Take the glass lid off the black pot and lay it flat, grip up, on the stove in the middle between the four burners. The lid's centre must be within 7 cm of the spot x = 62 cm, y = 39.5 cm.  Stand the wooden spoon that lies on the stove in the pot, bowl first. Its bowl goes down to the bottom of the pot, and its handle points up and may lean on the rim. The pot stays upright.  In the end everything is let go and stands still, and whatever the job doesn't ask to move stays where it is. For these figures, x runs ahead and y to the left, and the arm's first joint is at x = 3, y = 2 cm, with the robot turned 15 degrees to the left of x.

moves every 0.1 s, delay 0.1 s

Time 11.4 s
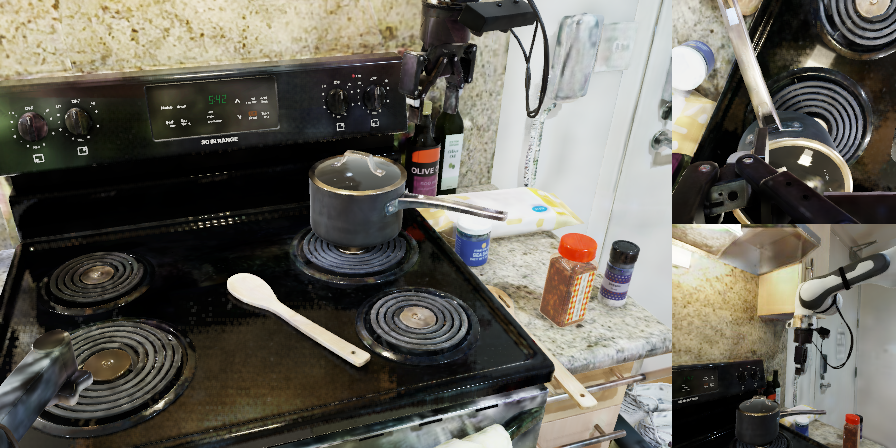C529 R534579475494600500428495431081e578498364

R471512543500490499500
R475510536500492499500
R475511536499491499500
R474511537499491499500
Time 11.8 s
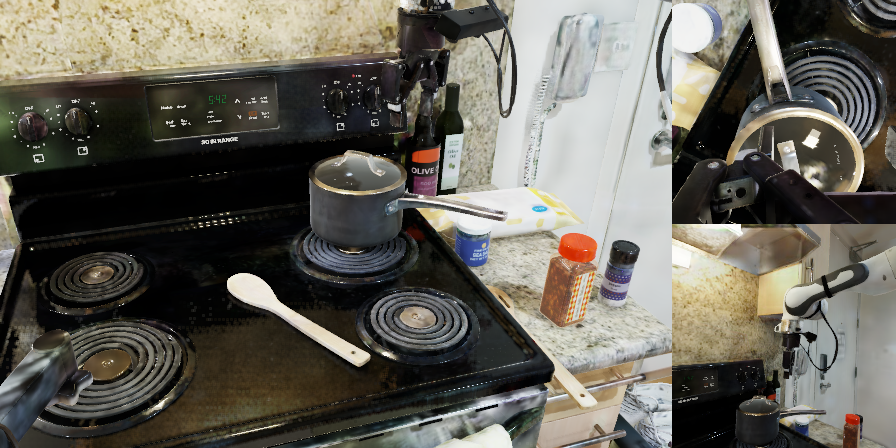C529 R527583485496600501433498425075e571503373

R473511539499490499500
R477509535499492499500
R479509533499492499500
R482508529498493500500
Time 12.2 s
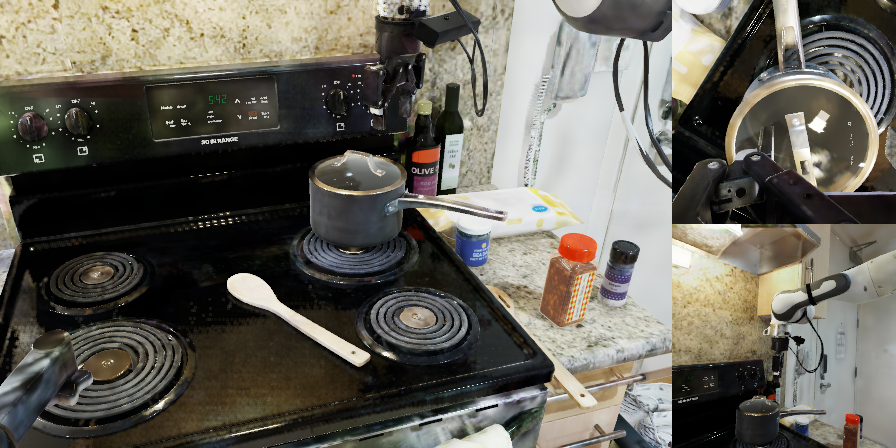C529 R521587494498600501439500421075e565511382

R484505526498494500500
R486504523498495501500
R487503520499495501500
R489502517499495501500
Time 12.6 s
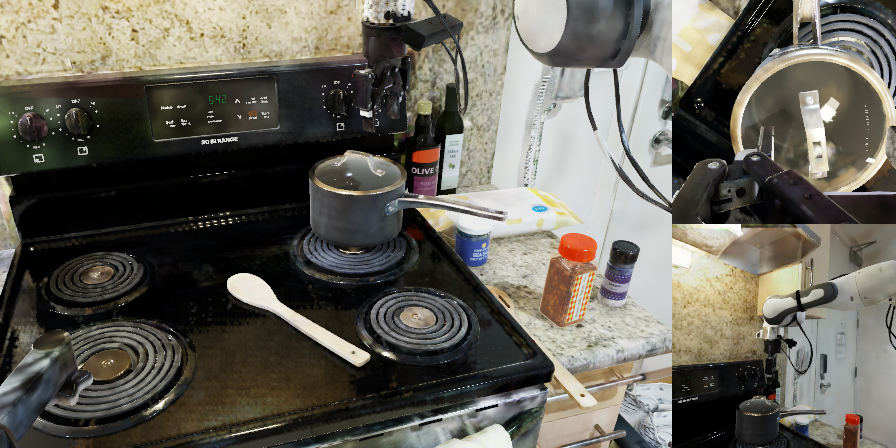C529 R517590501500600501443500418075e562519389

R490501514499496501500
R491500512499496501500
R492500511499497501500
R492500510499497501500
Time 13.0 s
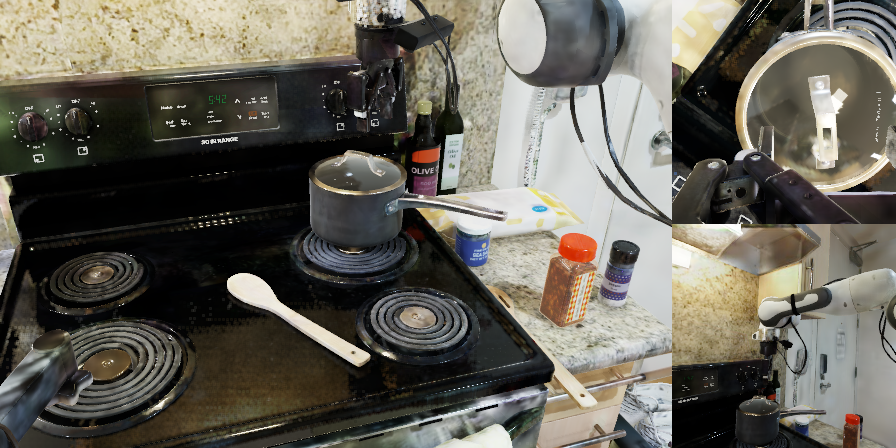C529 R515591504500600501445501416075e560524393

R494499508499497501500
R495499506498497501500
R497498504498498501500
R498497503
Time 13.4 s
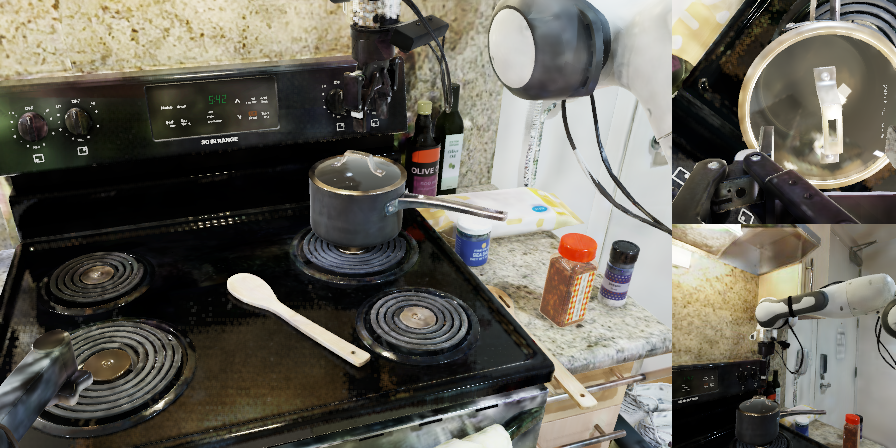C529 R513592506501600501446501416075e559527396

R498497502
R498497501
R498498500
hold
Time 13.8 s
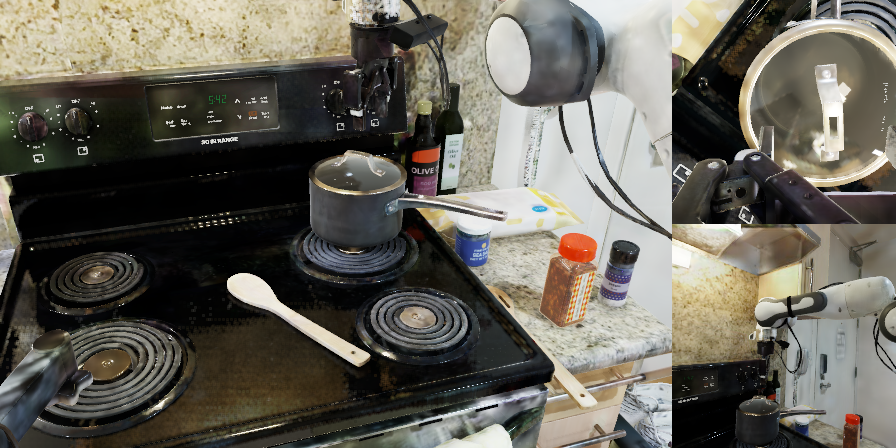C529 R513591507500600500447500415075e559529397

hold
hold
hold
hold
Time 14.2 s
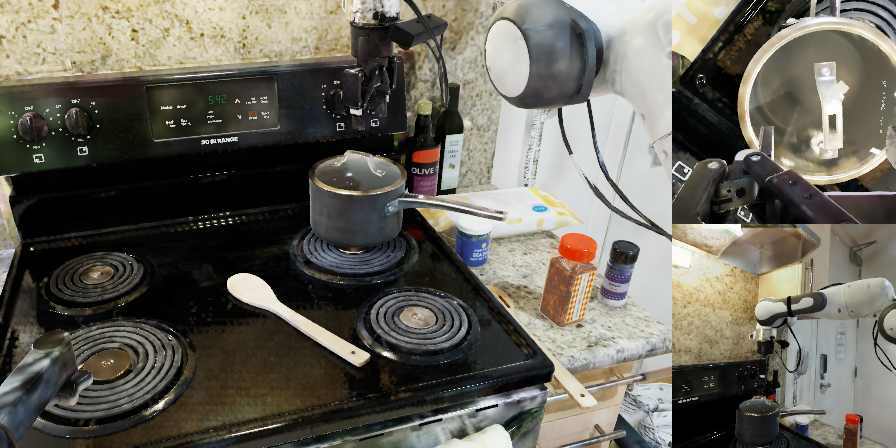C529 R513591507500600500448499415075e559530398

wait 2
R493511498501495501480
R488521497501492501480
R484527496501490501483
R488530498502492500479
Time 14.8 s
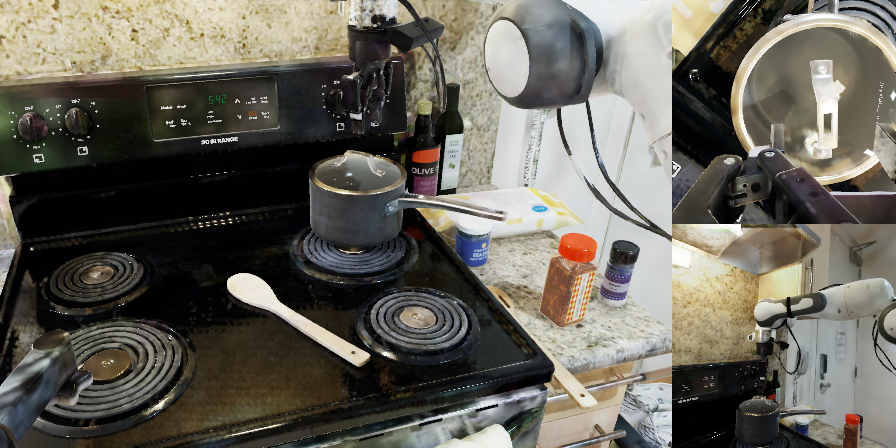C529 R511594506499600499452498413059e559530398

R493528500502495500487
R497524501503497500488
R499519501
R500515500
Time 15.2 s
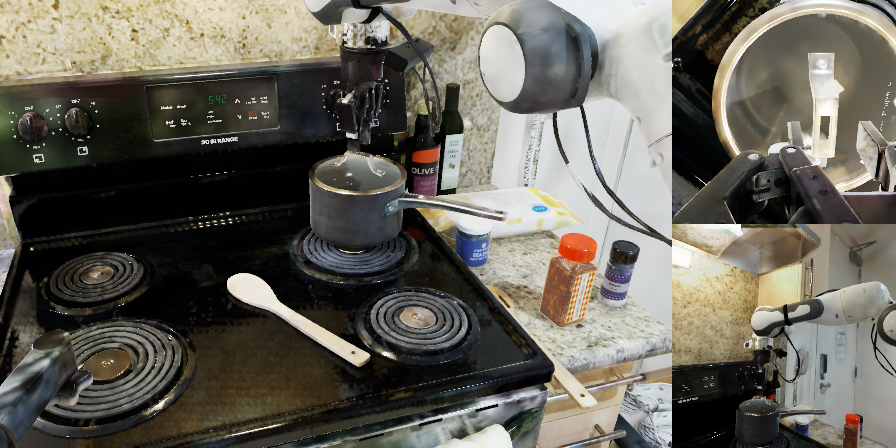C529 R508602506499600498456498410042e558531398

R500512499
R500511499
R500510499
R500510499
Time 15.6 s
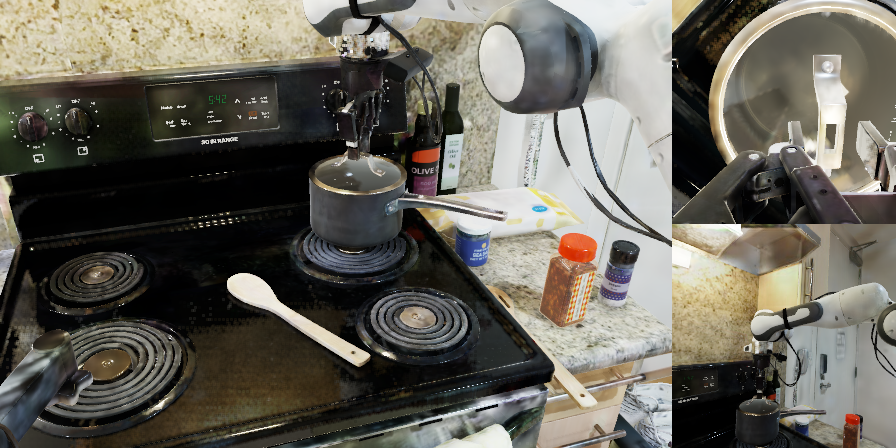C529 R508605506498600499457498410041e558531398

R500508499
R500505499
R500503499
hold
